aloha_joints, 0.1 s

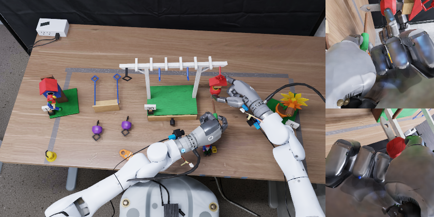R joints -57 -38 -8 -94 -5 12 17, 578 -151 167, 16 83 -54, -98 19 0, 40, tips -49 -141 236, -47 -191 237, -20 -146 137, 1 -146 132, 19 -154 122. L joints 45 27 55 -104 136 -1 6, 482 -155 122, 88 -19 -44, 7 -86 51, 12, tips -30 159 228, -31 180 231, -8 146 136, 12 148 130, 31 153 121. Camera 26 25 1133, 43 2 -90, 5 -100 0
[0.789, 0.464, 0.969, -1.822, 2.374, -0.011, 0.102, 0.12, -0.030, 0.159, 0.228, -0.031, 0.180, 0.231, -0.008, 0.146, 0.136, 0.012, 0.148, 0.130, 0.031, 0.153, 0.121, -0.997, -0.668, -0.137, -1.643, -0.093, 0.215, 0.301, 0.43, -0.049, -0.141, 0.236, -0.047, -0.191, 0.237, -0.020, -0.146, 0.137, 0.001, -0.146, 0.132, 0.019, -0.154, 0.122]

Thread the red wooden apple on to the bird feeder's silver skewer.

[0.779, 0.471, 0.966, -1.807, 2.371, -0.006, 0.140, 0.00, -0.031, 0.158, 0.229, -0.031, 0.180, 0.231, -0.008, 0.146, 0.136, 0.012, 0.148, 0.131, 0.031, 0.153, 0.121, -0.997, -0.668, -0.137, -1.643, -0.093, 0.215, 0.301, 0.00, -0.049, -0.141, 0.236, -0.047, -0.191, 0.237, -0.020, -0.146, 0.137, 0.001, -0.146, 0.132, 0.019, -0.154, 0.122]
